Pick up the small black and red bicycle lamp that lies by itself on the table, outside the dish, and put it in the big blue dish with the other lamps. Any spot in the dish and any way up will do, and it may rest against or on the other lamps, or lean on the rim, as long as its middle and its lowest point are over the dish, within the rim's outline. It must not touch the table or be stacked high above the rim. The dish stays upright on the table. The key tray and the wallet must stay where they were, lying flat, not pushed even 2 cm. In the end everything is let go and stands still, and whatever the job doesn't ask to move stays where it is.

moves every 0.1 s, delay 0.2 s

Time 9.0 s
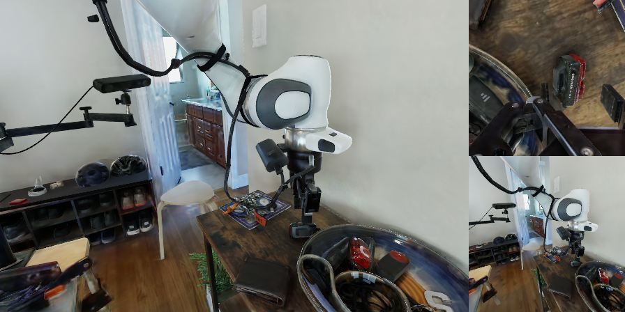C519 R533579368500600499496501600059e442450326

hold
hold
R500508501
R502516502
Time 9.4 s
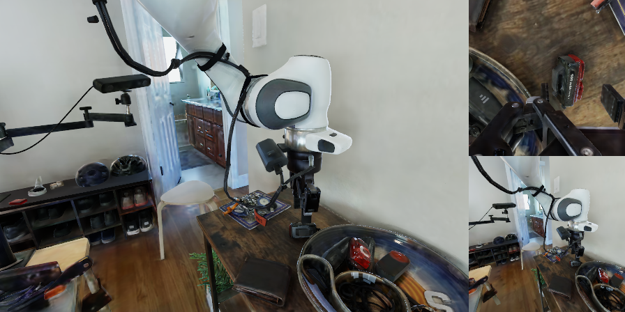C519 R533579368499600500497500600059e442450327

R502516502
R503519502
R504519503
R505518503
R505513503
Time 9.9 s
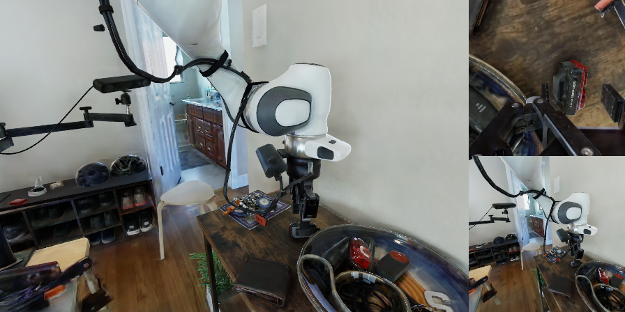C519 R532583368498600499497501600059e443452327

R504511503
R504510502
R503510502
R503511502
